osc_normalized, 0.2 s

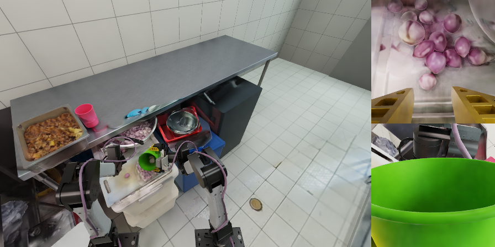R 346 83 141, 5 100 -5, 57 1 82, 90. L 411 318 41, 65 38 -66, 54 -84 5, 34. Camera -127 -69 877, 70 -4 -71, -5 -100 1

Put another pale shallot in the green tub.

[0.000, 0.000, 0.000, 0.000, 0.000, 0.000, -0.03, 0.052, 0.045, -0.067, -0.025, -0.003, 0.025, 0.28]
